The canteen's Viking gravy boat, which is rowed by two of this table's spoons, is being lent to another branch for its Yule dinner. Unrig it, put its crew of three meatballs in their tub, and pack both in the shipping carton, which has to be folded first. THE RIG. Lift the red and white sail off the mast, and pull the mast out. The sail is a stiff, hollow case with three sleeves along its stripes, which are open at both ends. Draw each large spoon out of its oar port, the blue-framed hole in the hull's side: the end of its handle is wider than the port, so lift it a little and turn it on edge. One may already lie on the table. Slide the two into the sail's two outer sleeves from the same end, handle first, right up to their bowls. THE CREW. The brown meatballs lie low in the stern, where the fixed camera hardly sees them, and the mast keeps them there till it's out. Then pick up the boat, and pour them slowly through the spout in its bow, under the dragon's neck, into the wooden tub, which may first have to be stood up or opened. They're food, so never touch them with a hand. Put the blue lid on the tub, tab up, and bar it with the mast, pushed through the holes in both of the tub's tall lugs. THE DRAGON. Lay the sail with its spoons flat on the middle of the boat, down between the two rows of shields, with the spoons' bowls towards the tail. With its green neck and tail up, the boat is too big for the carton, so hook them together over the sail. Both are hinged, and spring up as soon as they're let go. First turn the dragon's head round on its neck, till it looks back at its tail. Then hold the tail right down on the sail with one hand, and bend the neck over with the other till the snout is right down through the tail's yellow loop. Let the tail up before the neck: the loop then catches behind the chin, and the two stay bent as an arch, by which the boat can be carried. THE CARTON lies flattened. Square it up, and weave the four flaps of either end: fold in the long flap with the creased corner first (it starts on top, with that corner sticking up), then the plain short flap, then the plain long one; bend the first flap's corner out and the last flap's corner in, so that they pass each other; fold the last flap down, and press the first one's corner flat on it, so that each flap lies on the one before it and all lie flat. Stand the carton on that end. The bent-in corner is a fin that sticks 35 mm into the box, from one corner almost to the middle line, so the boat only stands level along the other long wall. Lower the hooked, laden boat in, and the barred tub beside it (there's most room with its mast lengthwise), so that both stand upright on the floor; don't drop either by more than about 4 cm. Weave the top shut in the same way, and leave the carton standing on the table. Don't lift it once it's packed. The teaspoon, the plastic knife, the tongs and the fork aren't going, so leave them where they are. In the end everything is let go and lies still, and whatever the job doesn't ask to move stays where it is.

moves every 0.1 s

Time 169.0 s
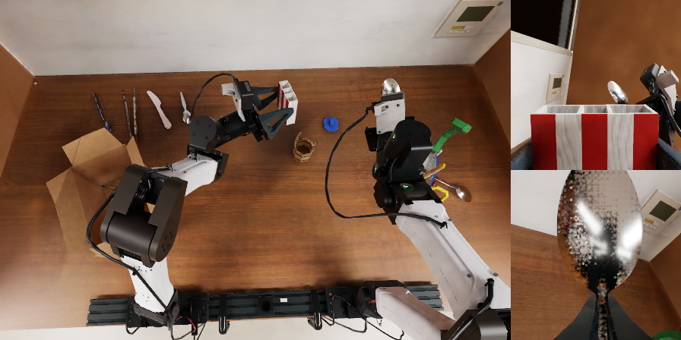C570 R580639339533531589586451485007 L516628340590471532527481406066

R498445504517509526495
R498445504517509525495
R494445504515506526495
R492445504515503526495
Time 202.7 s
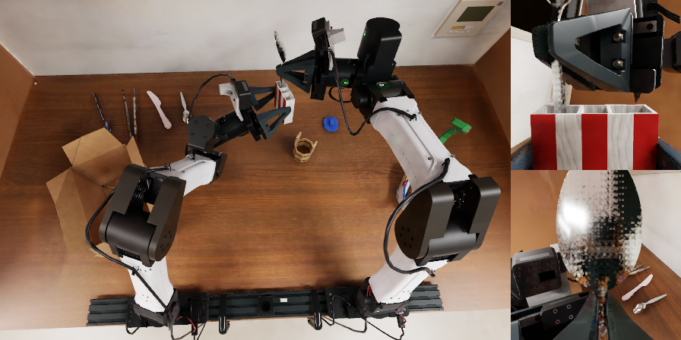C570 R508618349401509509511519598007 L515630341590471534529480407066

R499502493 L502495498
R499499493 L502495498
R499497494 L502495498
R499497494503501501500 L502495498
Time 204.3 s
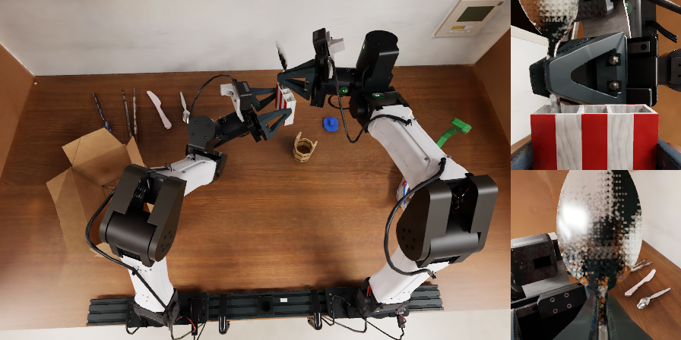C570 R509623348401508510512524596007 L515630341590472533528480406066

R497495496505501500500 L500495500
R496496496505501500500 L500495500
R497496496504501499500 L500496500
R497497496504501499500 L500496500
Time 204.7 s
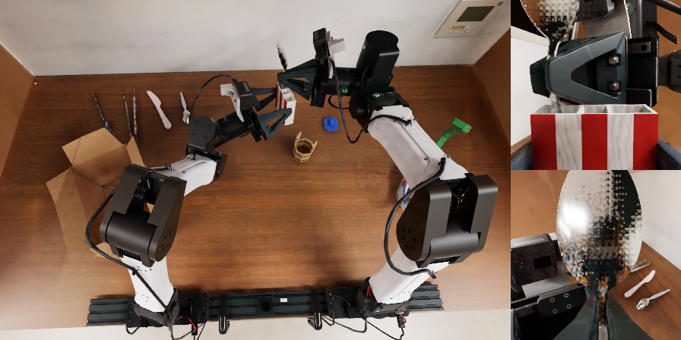C570 R509622348401507510511523597007 L515630341590472533528480406066

R497496496504501499500 L500496500
R496496497505501499500 L499496500
R496496497505501499500 L499496500
R496495497505501500514 L499496501
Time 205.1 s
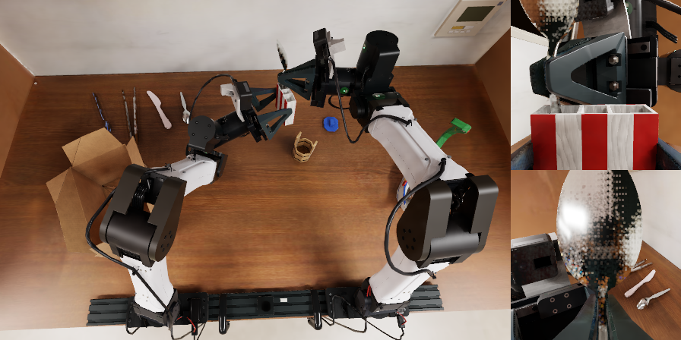C570 R509622348401507510512523597009 L515630340590472533528480406066

R496496497505501500507 L499496501
R496496496504501499500 L499496501
R496497496504501499500 L498496502
R496497497504501499500 L498496502
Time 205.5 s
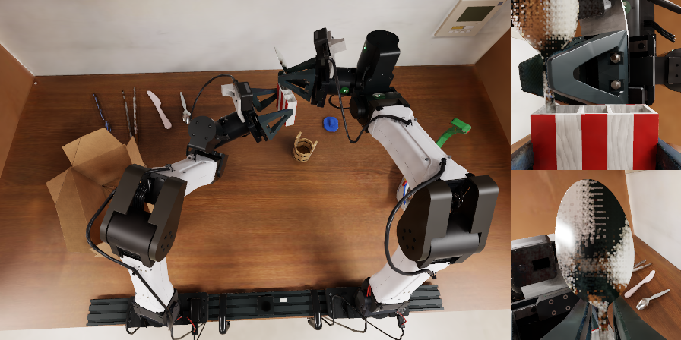C570 R510622348401507510511523597015 L516630340590472532527480406066

R496497497504501499500 L498496502
R496496497504501499500 L498496502
R496496497505501499500 L498496502
R496496497505501499500 L498496502
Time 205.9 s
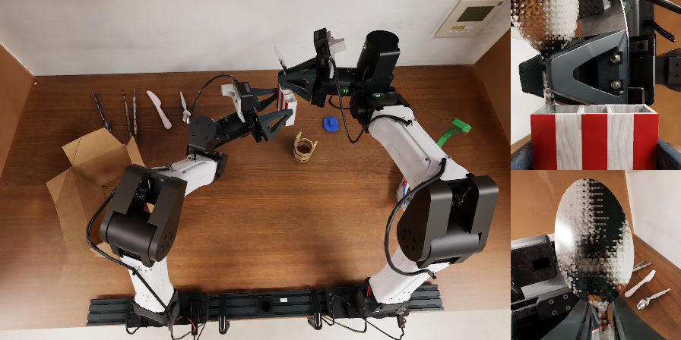C570 R510622348401507510511523597015 L516630340590472532527480406066

R496496497505501499500 L498496502
R496496497505501499500 L498496502
R496496497505501499500 L498496502
R496496497505501499500 L498496502
R496496497505501500500 L498496502
R496497497504500500500 L498497502
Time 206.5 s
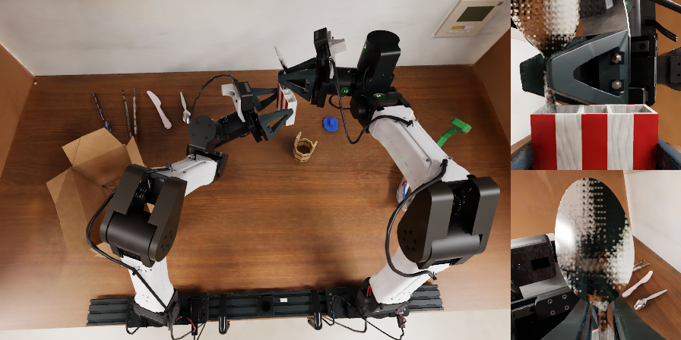C570 R510622348401508511513521597015 L516629340590472532527480406066

R496498497 L498497502
R496499497 L498498501
R496499497 L498498501
R496499497 L498498501
R496499497 L498498501
R496499497 L498498501
R496500497 L499498501
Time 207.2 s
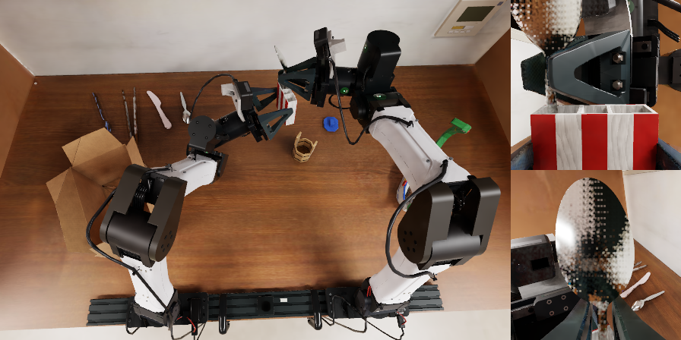C570 R509621348401508512513519597014 L516629340590471532527480406066

R497500497 L499498501
R497500497
R497500497 L499498500
R497500496 L499498500
R506500495
R514499494
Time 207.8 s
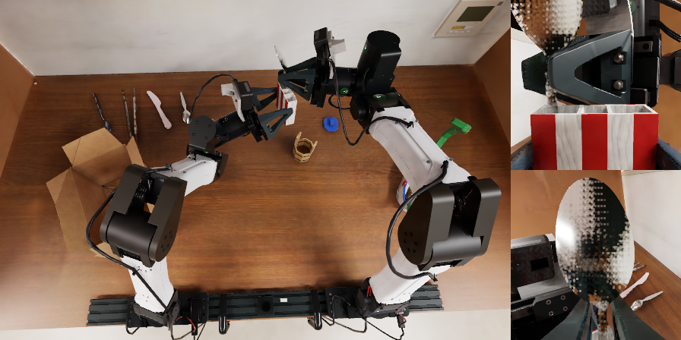C570 R510621348401508513514519597014 L516629340590471532527480406066

R519499494
R522499494 L499499501
R524500497
R524500499
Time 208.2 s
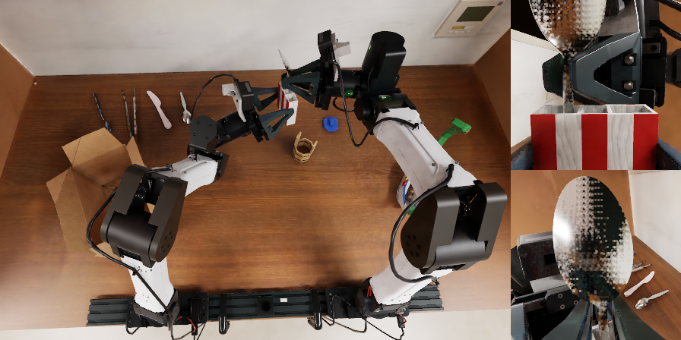C570 R511621345401508509511519598014 L516629340590471532527481406066

R523500501
R523499502
R524499503
R524498503500503500500
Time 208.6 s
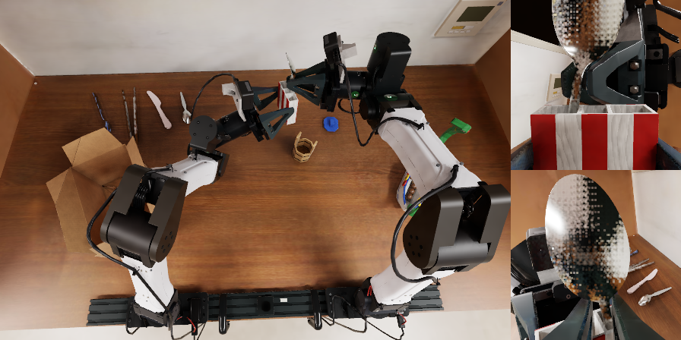C570 R514621344401508508509520598014 L516629340590471533528481406066

R522498504500503500500
R518496505501503500500
R516496505501503501500
R516495506501503501500
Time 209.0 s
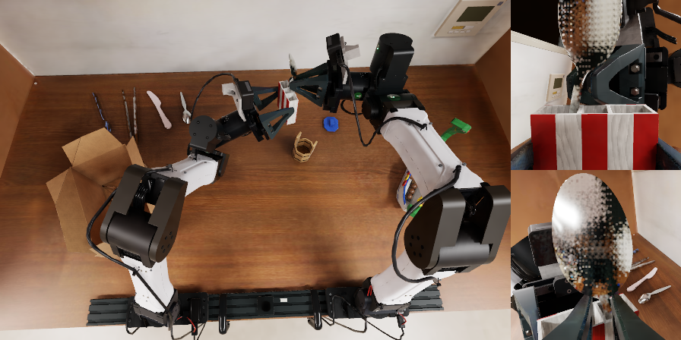C570 R515622344401508508509519598014 L516628340590471532528481406066

R516496506500504500500
R516496506499504500500
R516496506500504500500
R516496506501504500500
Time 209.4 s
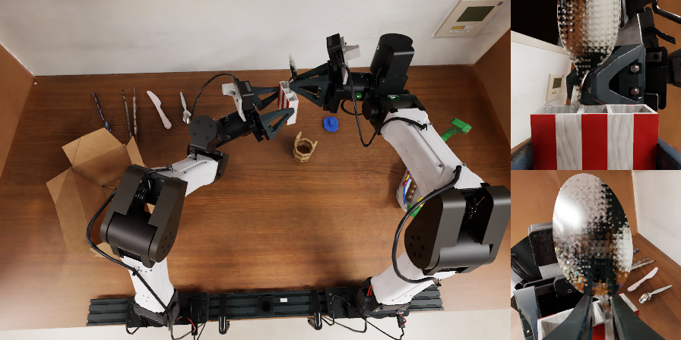C570 R515622344401508508509520598014 L516628340590471532527481406066

R516496506501504500500
R515496506500504500500
R515496507500504500500
R515496507500504500500
R516496506500504500500
R515496506500504500500
R530496504496509502521
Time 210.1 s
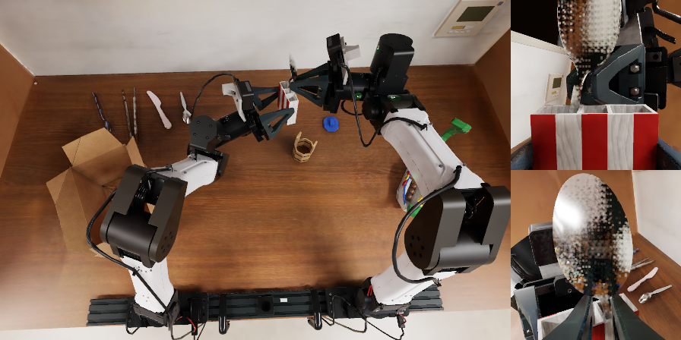C570 R516622344401508508509519598019 L516628340590471532527481406066

R545497501492513504521
R545498501489513504510
R543499501483516505500
R541500501482518506500 L501501499
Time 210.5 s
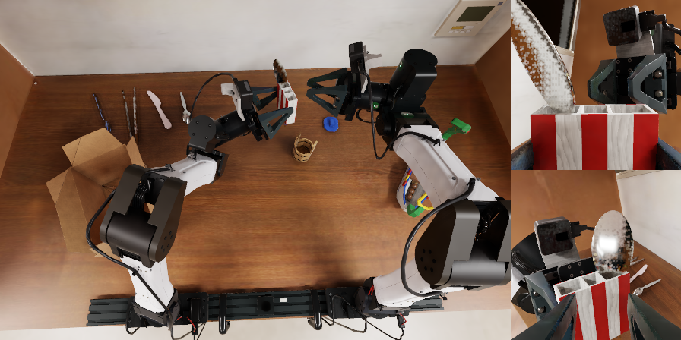C570 R525623341402505517518525595034 L516628340590471532528481406066

R544500501480522507500 L501501499
R547499504479525508500 L501501499
R548500506479526508500 L501501499
R548500507479526509500 L501501499
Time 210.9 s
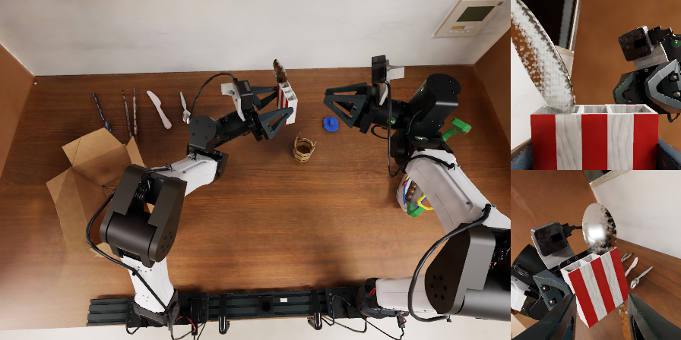C570 R535624337406504534532543584034 L516628340590471532528481406066

R549501507480527508500 L501501499
R549501506481527508500 L501501499
R549501505482527508500 L501501499
R550501505483527508500
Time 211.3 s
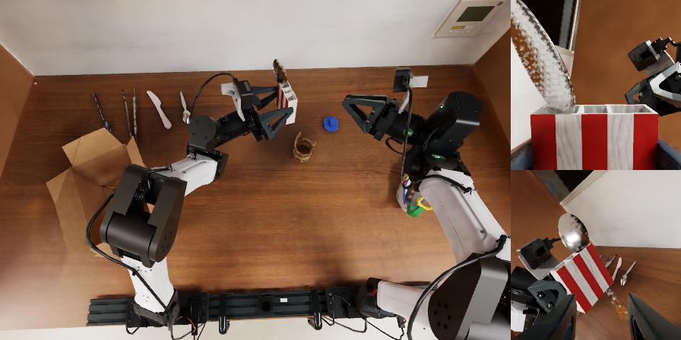C570 R546625335415506552544560566034 L516628340590471532528481406066

R551503505482527508500
R551503504483527508500
R551503503484527507500
R552503502484527507500
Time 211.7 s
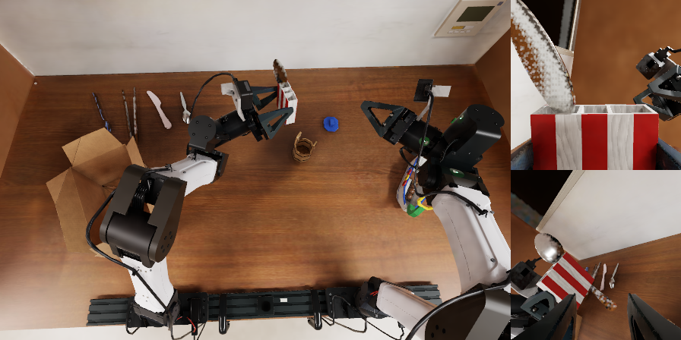C570 R556627333426512567551574543034 L516628340590471532528481406066

R552503502484527507500
R552503501484527507500
R552503500485527506500
R553501500485527506500
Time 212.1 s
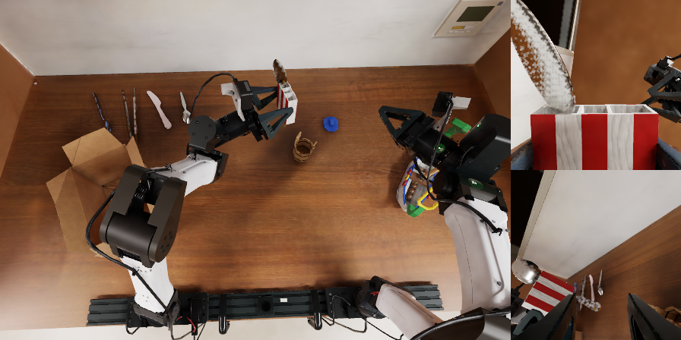C570 R567631331441522578552584516034 L516628340590471532528481406066

R554498500486527505500
R554493500488527504500
R555488500489527503500
R555487499489527503500
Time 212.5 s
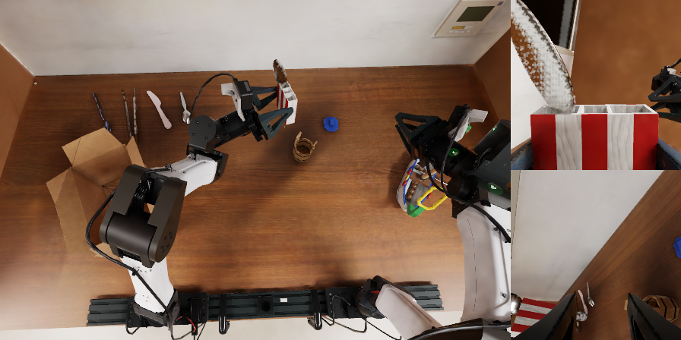C570 R577635328456534583546588488034 L516628340590471532528481406066

R555488498489527503500
R555489497489527503500
R555490497488527503500
R556491497487527503500
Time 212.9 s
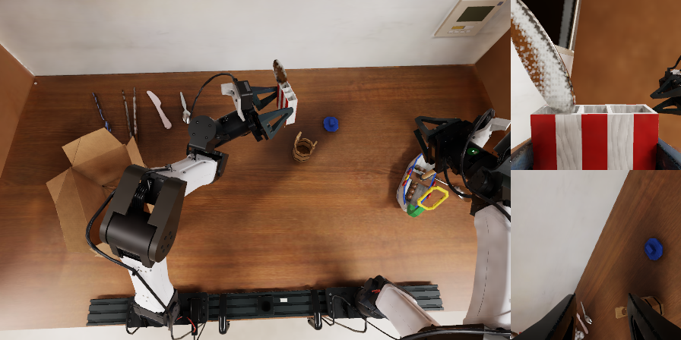C570 R587634325471546584537586466034 L516628340590471532528481406066

R557494497487527503500
R558498496486527503500
R558499495486527503500
R558498495486527503500
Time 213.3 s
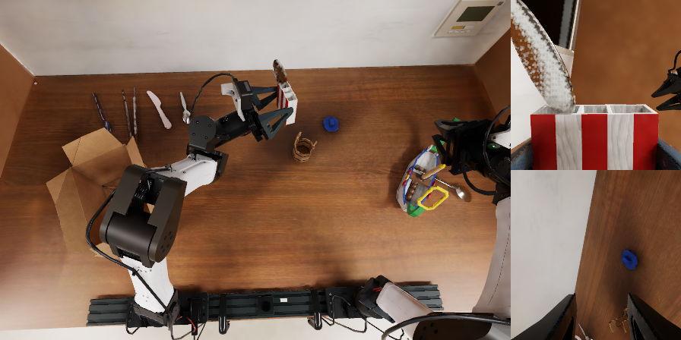C570 R598636322484559579523580445034 L516628340590471532528481406066

R558498494485527503500
R558499492485528503500
R559499492485528503500
R559500490485528503500
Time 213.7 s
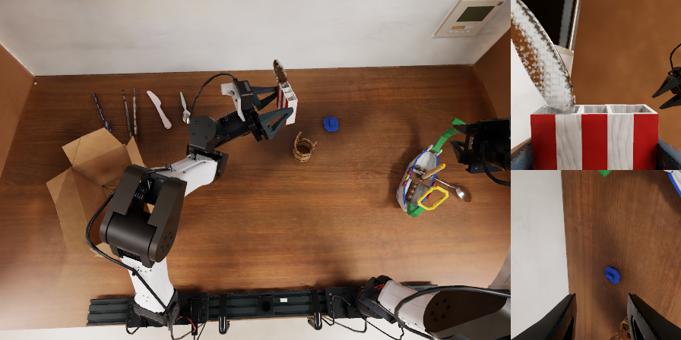C570 R608637320494572569506569428034 L516628340590471532528481406066

R559500490485528502500
R558501489485527502500
R558501488485527502500
R558501487485528502500
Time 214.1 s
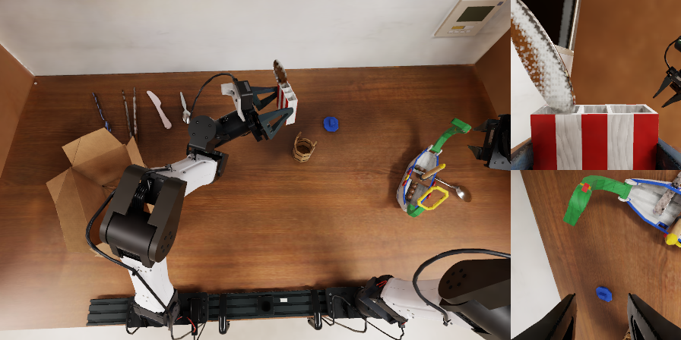C570 R618638317502583555486555418034 L516628340590471532528481406066

R558503486485528502500
R557505486484528502500
R556511485484527502500
R556516485483526502500
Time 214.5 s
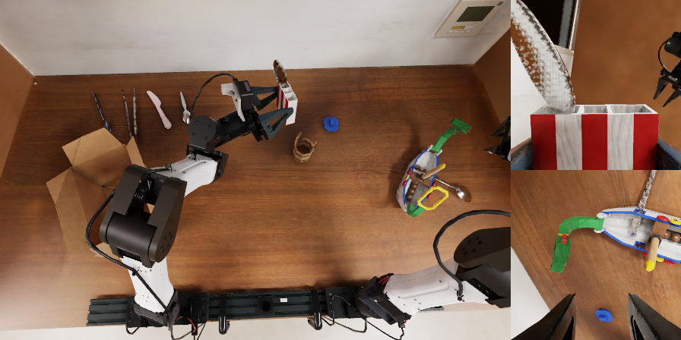C570 R629641315505592538466538414034 L516628340590471532528481406066

R549527485484523502500
R544536486486520502500
R536538486487517502500
R530539486489513502500
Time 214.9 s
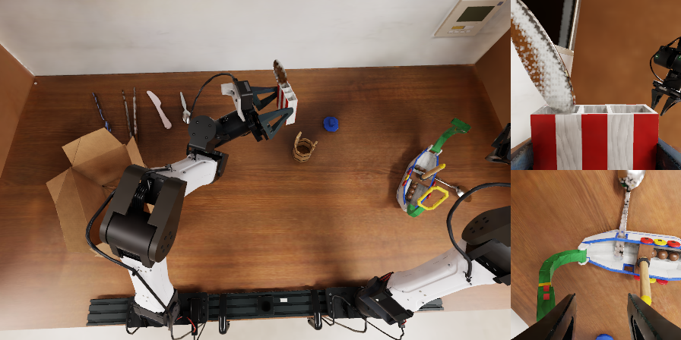C570 R635651314504597525454524414034 L516628340590471532528481406066

R525542488490510501500
R521547487491508502500
R520540487492508502500
R519542487491507503500
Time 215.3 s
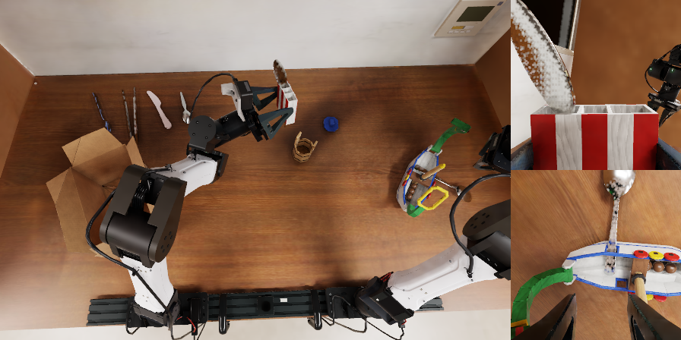C570 R636662313500598519452517414034 L516628340590471532528481406066

R519544488492507502500
R519550488491507503500
R517543486491507503500
R518538487492506502500
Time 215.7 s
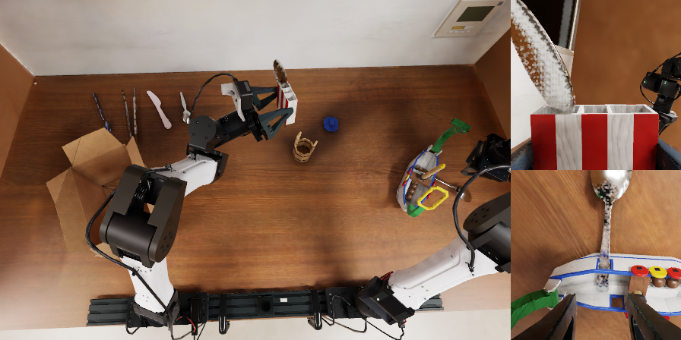C570 R636673313496599514451510413034 L516628340590471532528481406066

R518532488493506501500
R518531488493506501500
R517530487493506501500
R517527487494506500500
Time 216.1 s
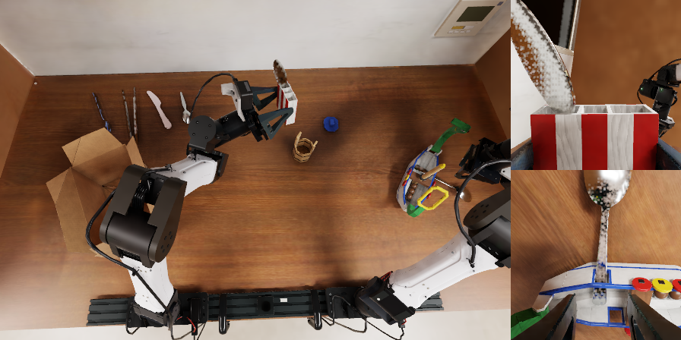C570 R636679313493599511451507413034 L516628340590471532528481406066

R517524487494506499500
R517522487494506499500
R517522487494506500500
R517523487495506500500
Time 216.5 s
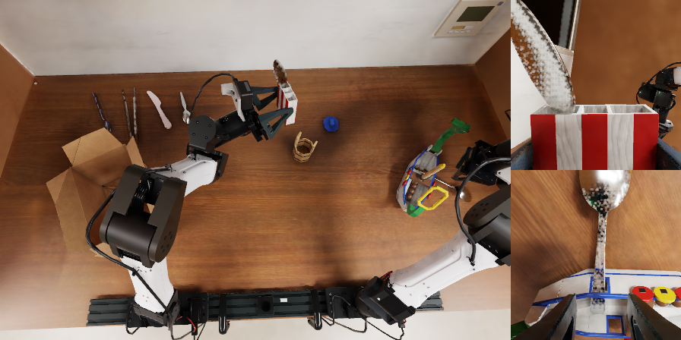C570 R636682313492599510451505413034 L516628340590471532528481406066

R517523488495506500500
R517519488495506500500
R517516488495506499500
R517513488496506499500
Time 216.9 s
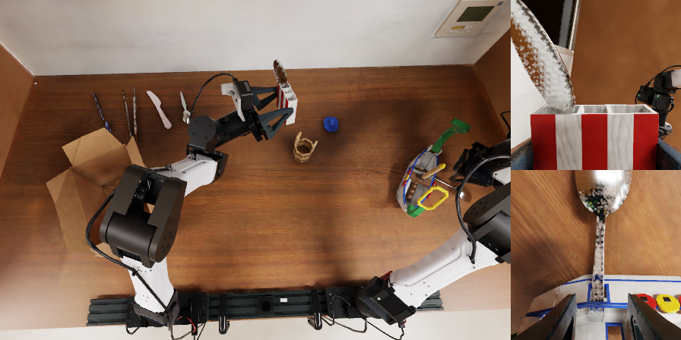C570 R636685313491599509451503413034 L516628340590471532528481406066

R517511488496506498500
R517511488496506498500
R517511488496506498500
R517511488496506498500
R517511488496506498500
R515510489497505499500
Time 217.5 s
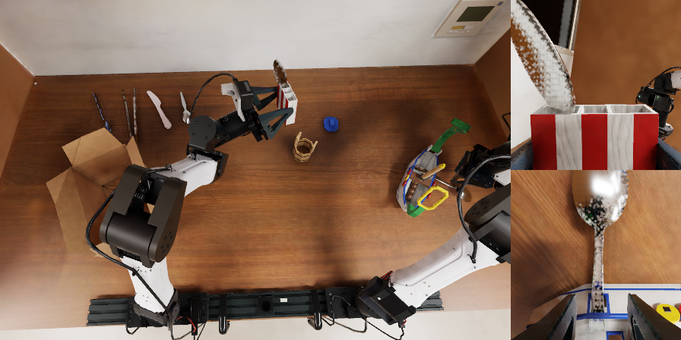C570 R639686311492599507449502414034 L516628340590471532528481406066

R510506493498503499500
R505502498
R503500500
R502500500
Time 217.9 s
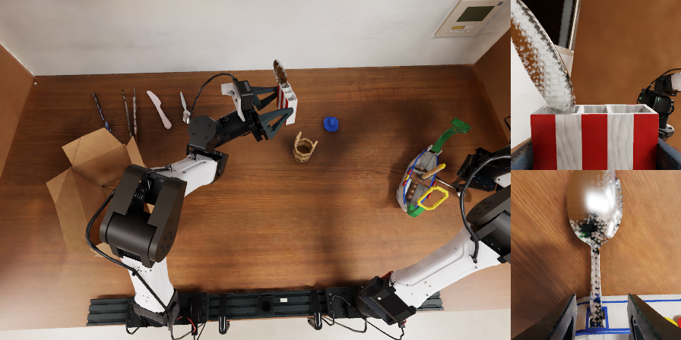C570 R640688310493600506447501415034 L516628340590471532528481406066

R502500500
R502500501
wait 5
R502500501
R502499501
R502499501
R502498501
R502498501
R503508501
R504516501
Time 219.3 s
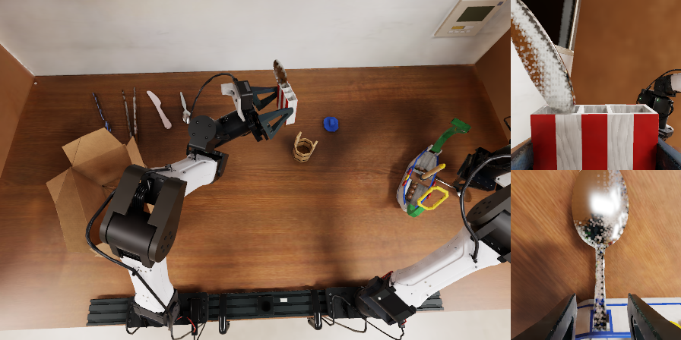C570 R641689311494600507447503415034 L516628340590471532528481406066

R502522499
R498523495498501502500
R498519494498501502500
R498515495
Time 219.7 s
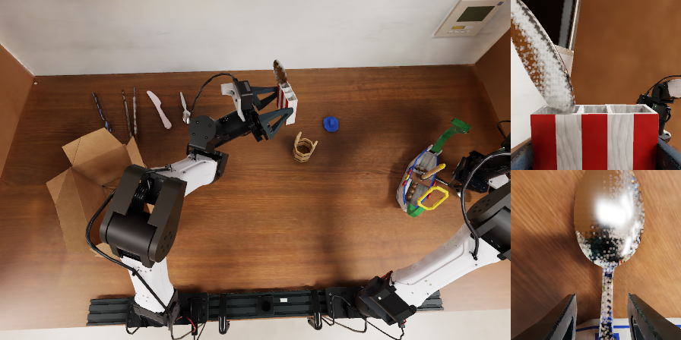C570 R642695311494600507447503415034 L516628340590471532528481406066

R499512495
R498511496
R498511495
R498512495
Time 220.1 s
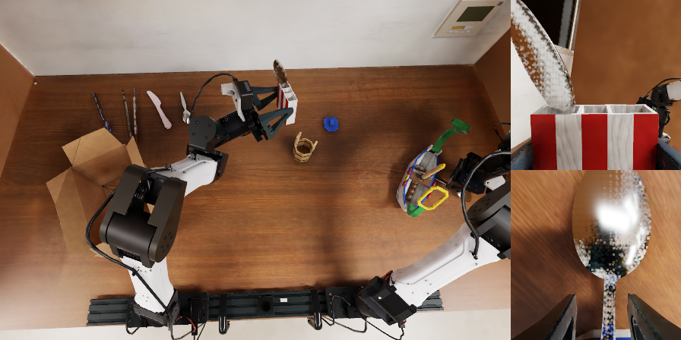C570 R642697311494600507447503415034 L516628340590471532528481406066

R498512495
R498509495
R498505496
R498503496
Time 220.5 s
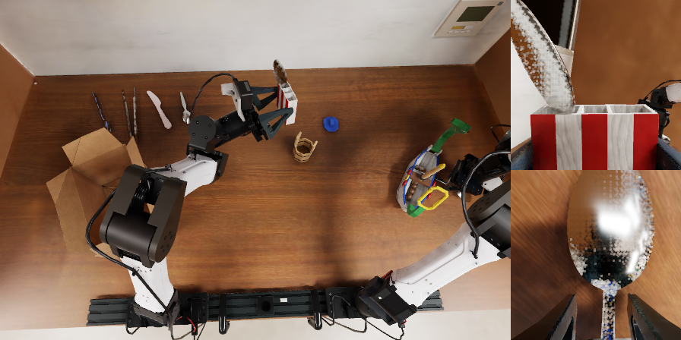C570 R642699311494600507447502415034 L516628340590471532528481406066

R498503496
R498503496
R498503496
R498503496
R498503496
R499502497
hold
